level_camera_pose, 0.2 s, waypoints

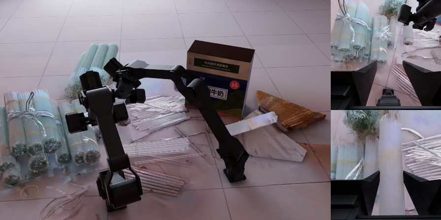R -195 843 1118, -32 87 37, 94 24 24, 42. L -226 715 834, -21 81 55, 93 0 36, 59. Camera 945, 0 62 79, 100 0 0
R451711529468587537594524524042 L443679458479581555593500536059

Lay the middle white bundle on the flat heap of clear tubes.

R454710529469588536595524522024 L444679459479582554593500536060
